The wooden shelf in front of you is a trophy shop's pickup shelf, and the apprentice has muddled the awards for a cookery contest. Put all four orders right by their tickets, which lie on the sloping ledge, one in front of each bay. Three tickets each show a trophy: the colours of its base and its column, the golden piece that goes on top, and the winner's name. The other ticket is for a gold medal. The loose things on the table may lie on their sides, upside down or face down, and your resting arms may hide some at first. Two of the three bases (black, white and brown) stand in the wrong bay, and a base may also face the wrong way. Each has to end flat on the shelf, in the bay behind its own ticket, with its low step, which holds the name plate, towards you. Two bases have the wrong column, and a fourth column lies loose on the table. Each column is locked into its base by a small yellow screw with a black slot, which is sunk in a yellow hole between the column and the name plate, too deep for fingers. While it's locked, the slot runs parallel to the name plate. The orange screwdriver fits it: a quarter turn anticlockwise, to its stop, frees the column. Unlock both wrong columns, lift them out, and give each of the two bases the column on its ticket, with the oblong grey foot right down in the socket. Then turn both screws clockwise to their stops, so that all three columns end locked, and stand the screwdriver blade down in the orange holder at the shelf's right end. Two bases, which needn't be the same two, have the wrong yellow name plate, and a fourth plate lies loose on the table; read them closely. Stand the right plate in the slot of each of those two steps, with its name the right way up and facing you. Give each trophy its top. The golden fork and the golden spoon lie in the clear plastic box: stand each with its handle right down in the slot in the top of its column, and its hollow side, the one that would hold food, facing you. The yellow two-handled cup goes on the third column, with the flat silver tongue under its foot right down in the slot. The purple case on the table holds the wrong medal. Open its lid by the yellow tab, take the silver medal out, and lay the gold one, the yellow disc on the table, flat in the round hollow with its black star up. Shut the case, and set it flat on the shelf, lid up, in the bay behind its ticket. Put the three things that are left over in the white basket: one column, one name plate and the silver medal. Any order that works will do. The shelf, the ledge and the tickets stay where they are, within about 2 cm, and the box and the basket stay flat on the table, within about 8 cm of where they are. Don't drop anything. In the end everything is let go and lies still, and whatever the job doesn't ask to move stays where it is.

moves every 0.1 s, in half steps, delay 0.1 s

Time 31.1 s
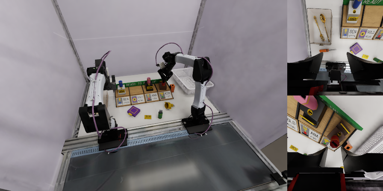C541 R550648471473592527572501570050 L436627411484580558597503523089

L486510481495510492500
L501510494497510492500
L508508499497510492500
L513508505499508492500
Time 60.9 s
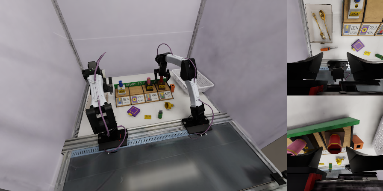C541 R545657480501598521600499501089 L433628407490582557598499519089

R498464498508500503500
R498472498506500501500
R498488500
hold
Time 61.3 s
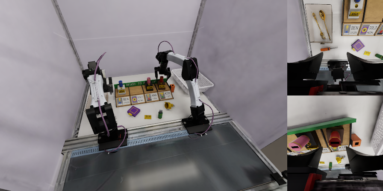C541 R545652480499597525600501501089 L433628407490582557598499519089

R502510502
R502510502
R502510502
R502510502
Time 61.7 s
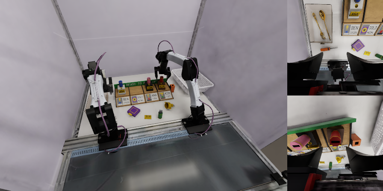C541 R545651480499597525600501501089 L433628407490582557598499519089

R500510502
R500510502
R500510500
R500510500
R500510500
R500508500
R500508500
R500508500
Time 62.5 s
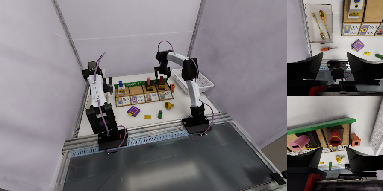C541 R545652480499597525600500501089 L433628407490582557598499519089

R500504500
hold
hold
R477502494507490509460 L468500481500482502500
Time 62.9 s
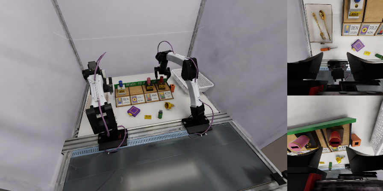C541 R545652480500597525600500501089 L433628407490582557598499519089

R455502488514482517460 L436500462500462502500
R424500461518466524465 L406500445500444502500
R396478444527454533493 L397500436500436500500
R370460422537440545500 L416504442498446498500
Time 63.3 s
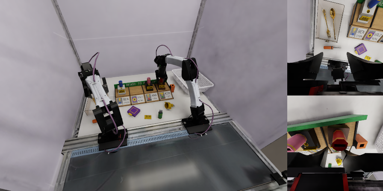C541 R541659475497597524600501508046 L423627402477581554592500539089

R356456408539432550500 L431506450496456498500
R349462396539428554500 L459506468496474498500
R345468393537426555500 L474504480498484498500
R343472391538424557500 L489502491500492500500
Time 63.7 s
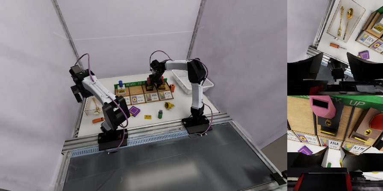C541 R524659457473591530591514538044 L411628395465582546580500561089

R340468389538424557500 L496500496
R337466393540424558500
R331462396538426561500
R326466406538430563500
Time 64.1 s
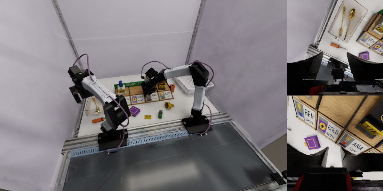C541 R502662435444579525565523573044 L411628394464582545578500562089

R323472413536432561500
R321490417534432557500
R325508415531432553500
R326508410529432553500
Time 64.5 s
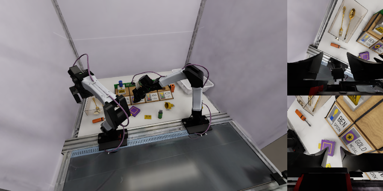C541 R481665422425564515538524589044 L411628394464582545578500562089

R319488411532432557500
R313468414532432563500
R315462414530434563500
R335466418528438558500
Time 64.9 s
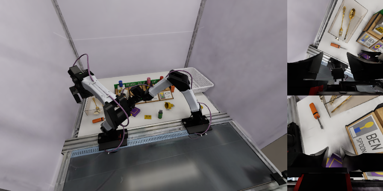C541 R455676407413549494503517598044 L411628394464582545578500562089

R354472424525444552500
R383470435520452544500
R404464447518460538500
R436468458513468531500
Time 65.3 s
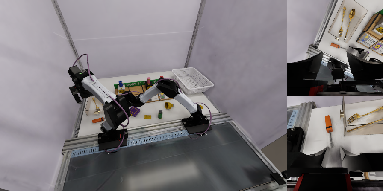C541 R437678398409536479480508598044 L410628394464581545578500562089

R453468468510476525500
R465468473508480521500
R468470477508482519500
R474470480508484517500
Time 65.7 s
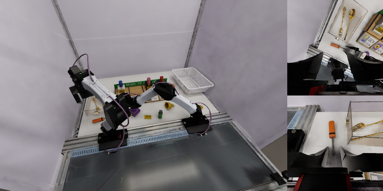C541 R432678396409532474474504597044 L410628394464581545578500562089

R480470482506486516500
R486468483505488514500
R488468485503488514500
R487468485503490514500
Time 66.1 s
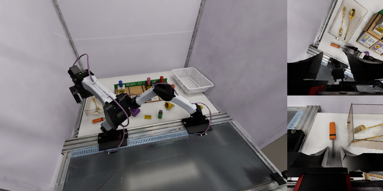C541 R431679396409531473472503596044 L410628394464581545578500562089

R487468485503490514500
R487470489503492514500
R491476491503494510500
R494484497503496506500
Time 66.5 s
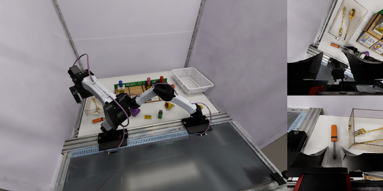C541 R429676394409527470469500595044 L410628394464581545578500562089

R498494500
hold
hold
R502504502
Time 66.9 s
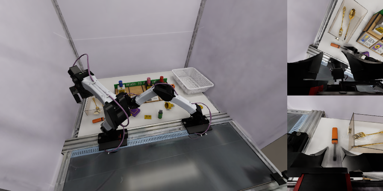C541 R429674394409526469467499595044 L410628394464581545578500562089

R502504504
R502504504
R502504502
R502504502
R502504502
R502504502
R502504502
R502504502
R502504502
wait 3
R490512499
R478520496498502496500
R465522493
R463522490
R466516485
R468508483
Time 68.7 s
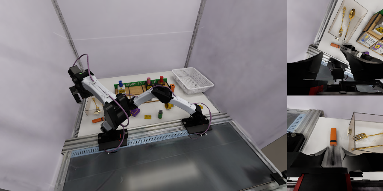C541 R425677393409527469467499595044 L410628394464581545578500562089

R473502487498502500500
R477502490
R481504492
R481504492
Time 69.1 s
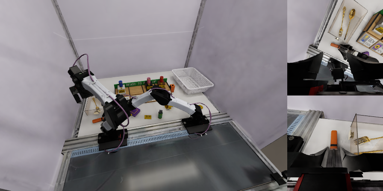C541 R421678392409526469467498594044 L410628394464581545578500562089

R485502493
R489500493
R493498495
R494498497
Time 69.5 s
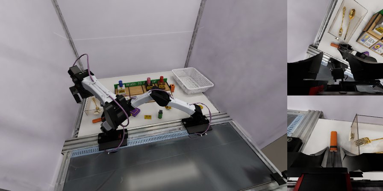C541 R419678391409527469467499594044 L410628394464581545578500562089

R494498497
R494498497
R496498496
R498500496
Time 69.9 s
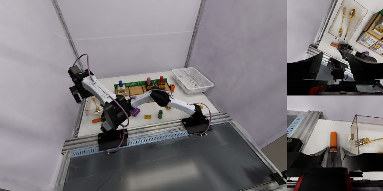C541 R419678391409527469468499595044 L410628394464581545578500562089

hold
hold
hold
hold
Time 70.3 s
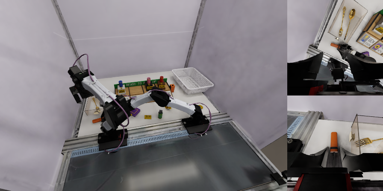C541 R419678391409527469468500595044 L410628394464581545578500562089

R500498500502500502460
R500498500502500502460
R500498500502500502468
R500498502502500502475
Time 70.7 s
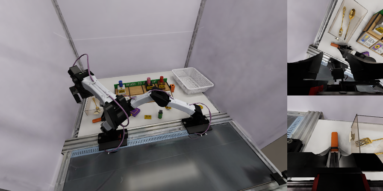C541 R419678391409527470468500595026 L410628394464581545578500562089

R500500500502500502475
R500500500500500502475
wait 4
R502478500 L500500500500500500460
R504458500500498500490 L500500500500500500460
R507436509500504502490 L500500500500500500460
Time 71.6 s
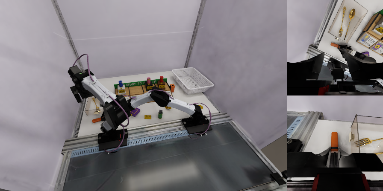C541 R419678391408526470469500595026 L410628394464581545578500562065

R512416517499510506490 L500500500500500500487
R531404527497518506490 L500500500500500500492
R544394536495526511490
R559380545493534515490
